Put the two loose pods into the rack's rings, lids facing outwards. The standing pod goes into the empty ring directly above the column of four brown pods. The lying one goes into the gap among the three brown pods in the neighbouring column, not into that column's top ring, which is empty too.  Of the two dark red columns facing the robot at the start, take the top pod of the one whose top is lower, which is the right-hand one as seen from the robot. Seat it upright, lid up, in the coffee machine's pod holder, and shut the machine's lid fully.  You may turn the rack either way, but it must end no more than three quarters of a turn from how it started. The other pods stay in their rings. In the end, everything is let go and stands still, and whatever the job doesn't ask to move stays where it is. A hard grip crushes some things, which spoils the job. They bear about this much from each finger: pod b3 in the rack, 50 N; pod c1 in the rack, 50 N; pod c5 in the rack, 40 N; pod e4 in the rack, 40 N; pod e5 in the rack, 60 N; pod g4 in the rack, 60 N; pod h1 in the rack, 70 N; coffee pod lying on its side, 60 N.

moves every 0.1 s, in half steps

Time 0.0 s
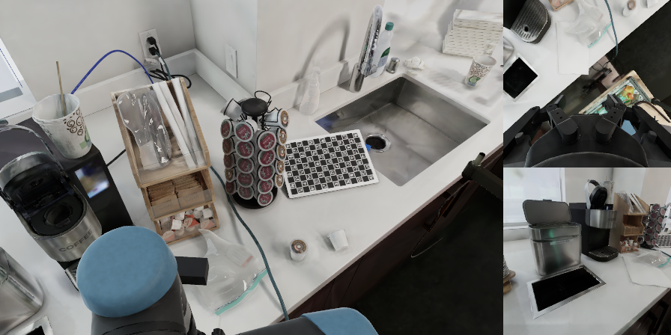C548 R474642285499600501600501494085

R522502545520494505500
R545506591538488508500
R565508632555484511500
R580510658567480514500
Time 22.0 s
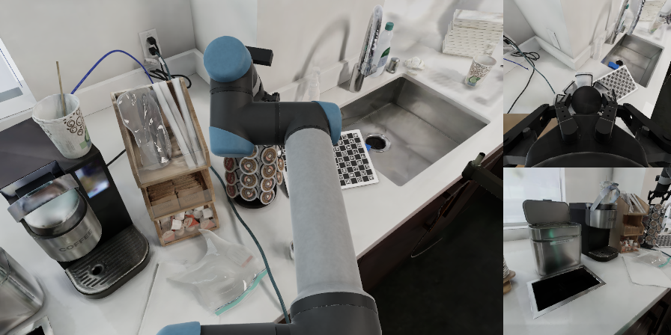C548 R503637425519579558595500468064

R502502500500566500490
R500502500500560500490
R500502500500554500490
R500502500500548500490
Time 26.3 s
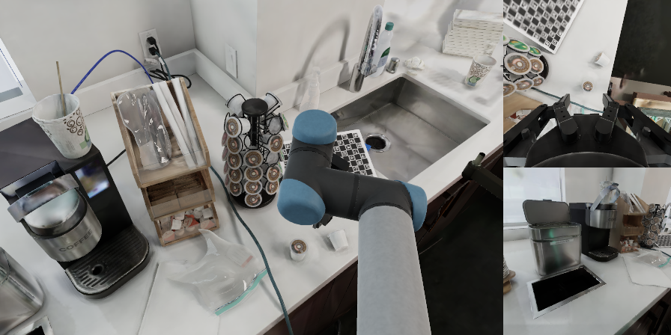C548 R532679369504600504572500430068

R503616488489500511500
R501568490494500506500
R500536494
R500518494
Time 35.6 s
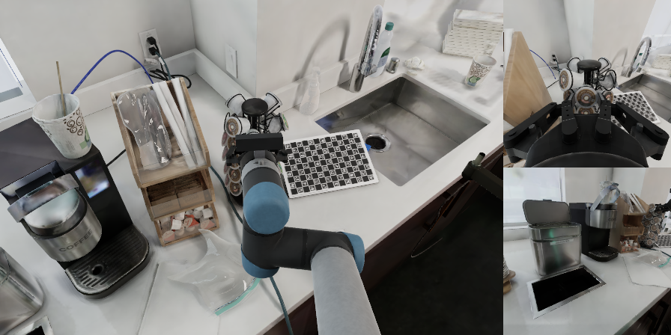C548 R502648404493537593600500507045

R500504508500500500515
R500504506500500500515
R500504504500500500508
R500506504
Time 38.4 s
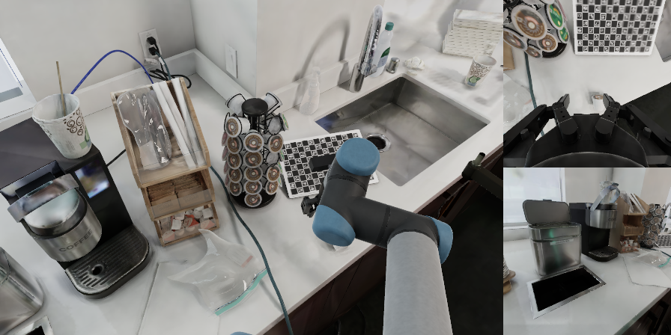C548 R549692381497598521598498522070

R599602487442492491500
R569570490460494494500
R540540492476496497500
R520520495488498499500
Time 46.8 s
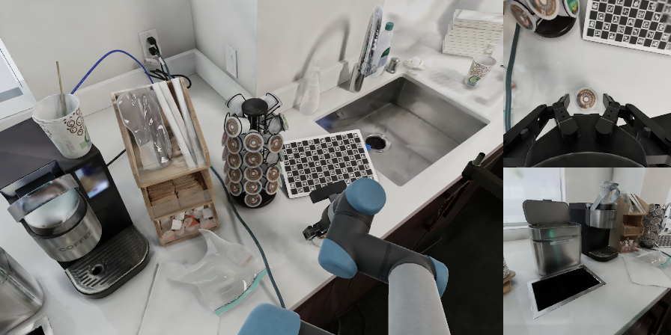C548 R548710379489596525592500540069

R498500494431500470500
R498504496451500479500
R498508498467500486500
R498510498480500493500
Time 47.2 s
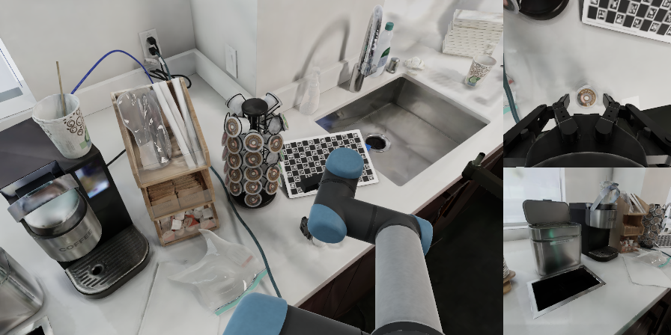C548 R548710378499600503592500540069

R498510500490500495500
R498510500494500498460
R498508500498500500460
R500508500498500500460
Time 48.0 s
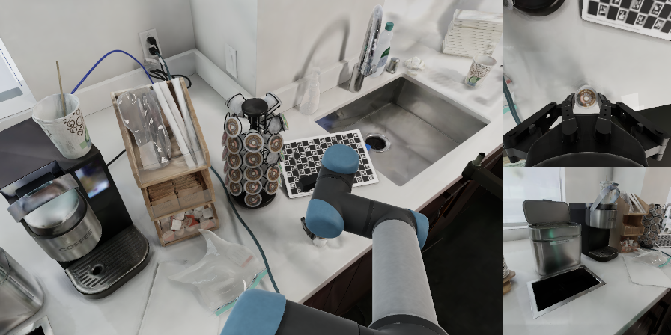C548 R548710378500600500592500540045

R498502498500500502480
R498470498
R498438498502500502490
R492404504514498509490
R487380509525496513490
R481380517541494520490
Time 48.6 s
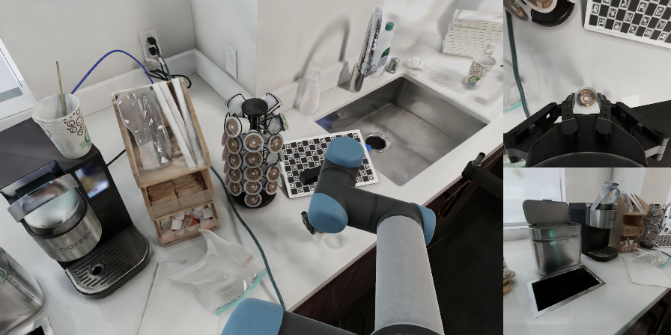C548 R547702379497600504591501540045

R475386523553492527490
R471402524560492531490
R469414524564492533490
R467424524566492534490
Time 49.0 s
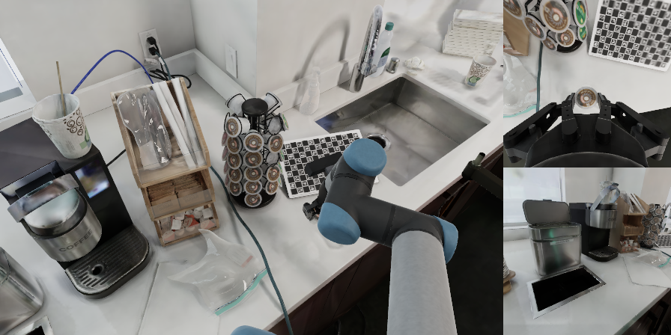C548 R544690382485595526590502543045

R467428524568490534490
R467430524568490534490
R467430524568490536490
R465430524568490536490
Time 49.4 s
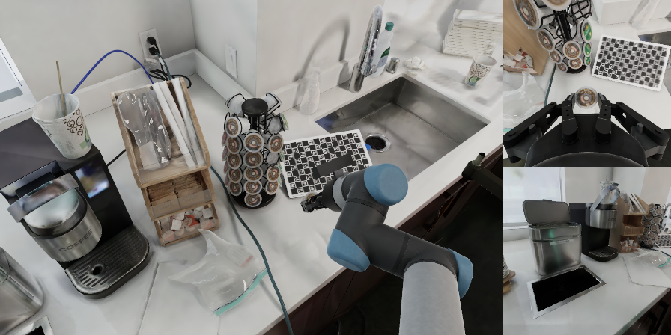C548 R540682386470581550588503547045

R465430524568490536490
R463430526568486536490
R458432530566482536490
R450438537560472535490
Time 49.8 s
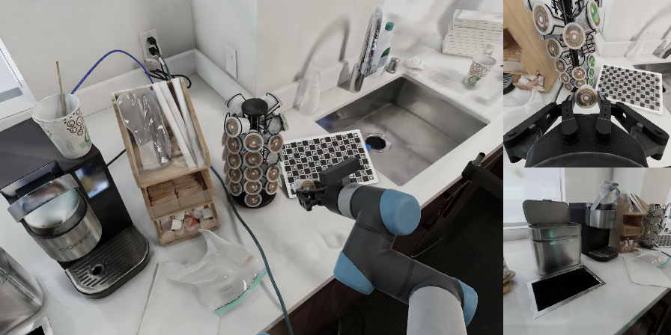C548 R535674390457559568585501553045

R443444547556464535490
R454460536541470526490
R469472524527478517490
R483484513516488509490
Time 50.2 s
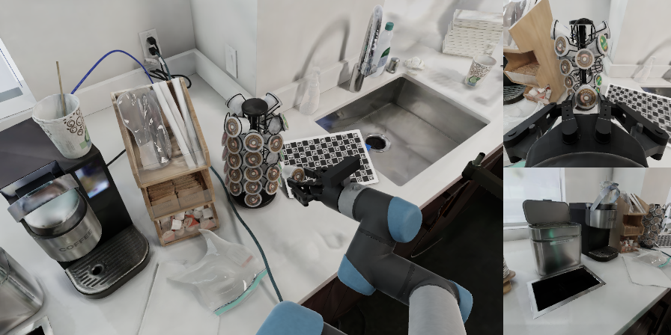C548 R529669394442540571578501563045

R494490506508494504490
R498494502
R500496500
hold
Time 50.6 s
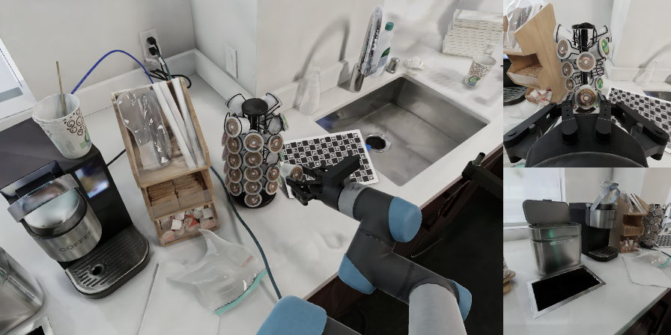C548 R528668395440537571577500564045

hold
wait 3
R489478511
R479456523
R472462531
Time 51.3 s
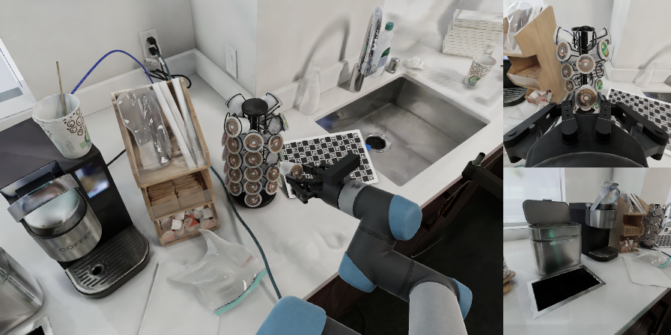C548 R528666396440537571577500564045

R468474534
R466490534
R466506534
R466514534
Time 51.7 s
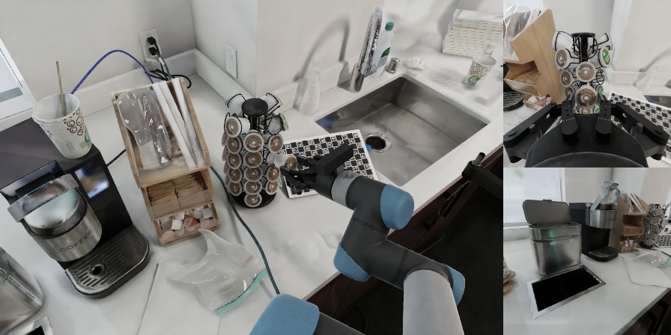C548 R524664400440537571577500564045

R468520534
R470522534
R470524532
R470522532
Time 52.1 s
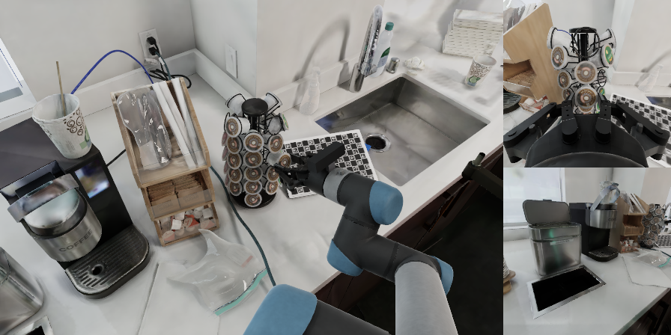C548 R521666404440537571577500564045

R470520530
R472516529
R474514529
R477512525
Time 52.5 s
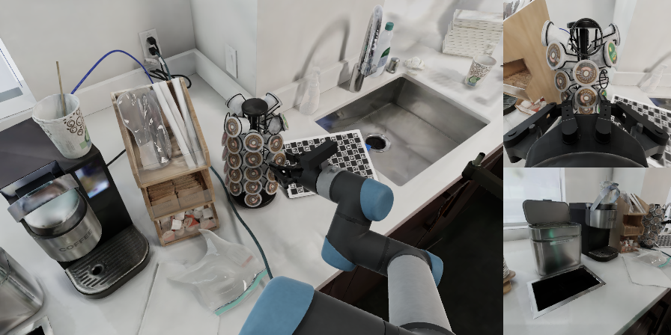C548 R518668407440537571577500564045

R479510523
R483510519
R485508515
R489506511500498500515
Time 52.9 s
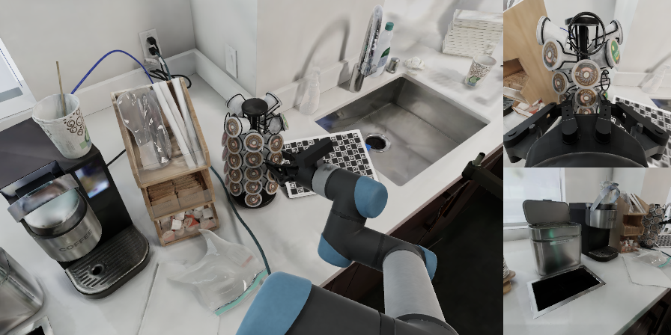C548 R516669410440537571577500564045

R492504508500498500515
R494504504500498500515
R494502502500500500515
R494502502500500500508
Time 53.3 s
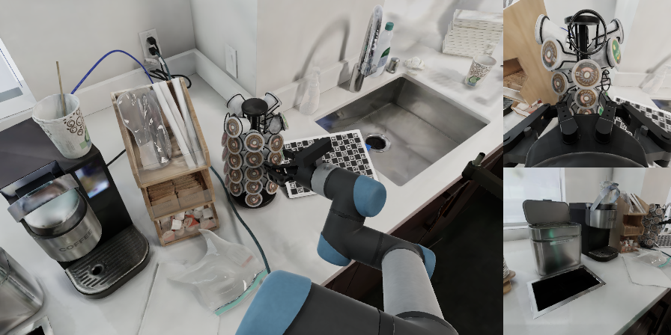C548 R516670410440537571576500565060

R496502502
hold
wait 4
R526490469
R549480441
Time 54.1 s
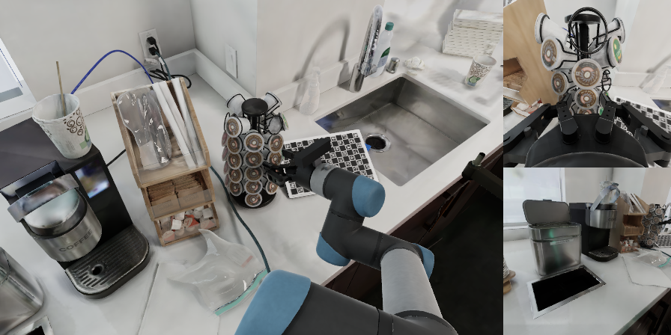C548 R516670410440537571576500565060

R573470414
R588464395
R571470414
R549478437
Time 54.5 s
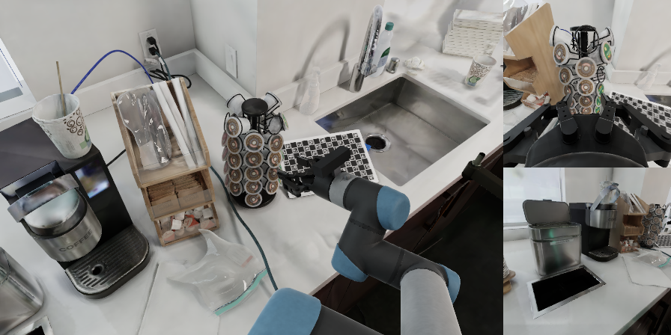C548 R525667400440537571576500565060

R528486461
R513492479
R505494490
hold
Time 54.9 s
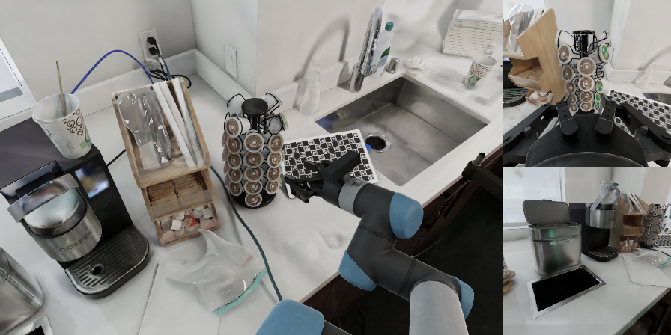C548 R528665395440537571576500565060

R496500504
R496502506
R496502506
R496502506
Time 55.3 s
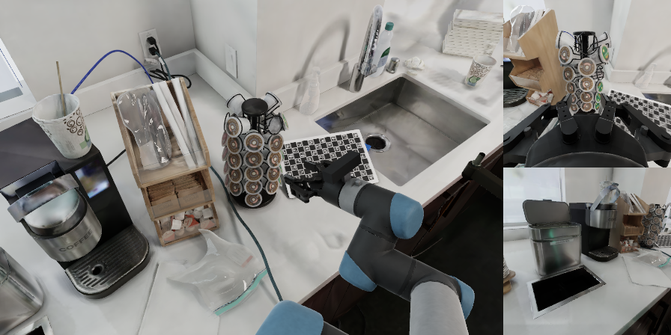C548 R528665395440537571576500565060

R498504506
R498504504
R500502504
hold
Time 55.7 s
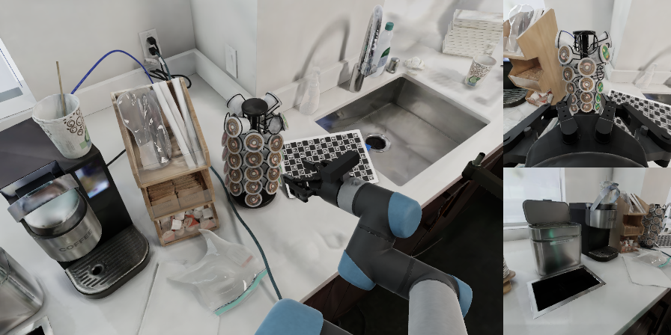C548 R527665396440537571576500565060

hold
hold
hold
hold
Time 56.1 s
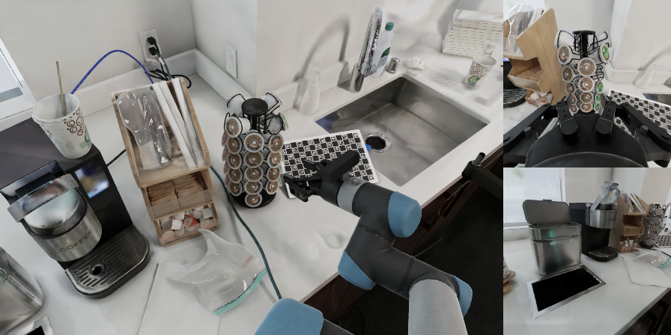C548 R527665396440537571576500565060

hold
hold
hold
hold
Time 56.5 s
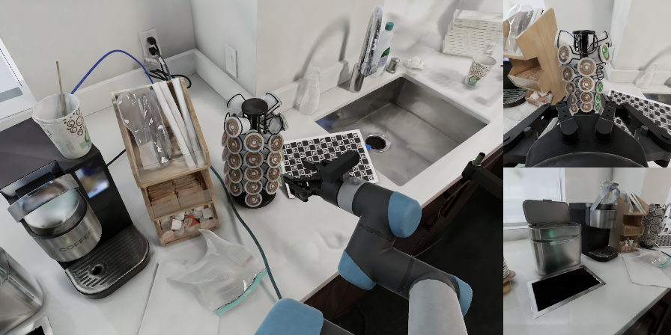C548 R527665396440537571576500565060

hold
hold
hold
hold
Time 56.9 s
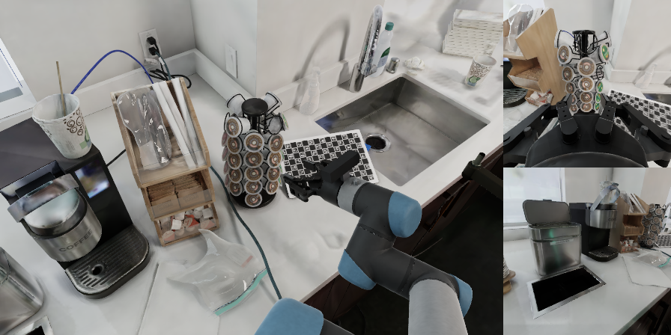C548 R528665396440537571576500565060

done
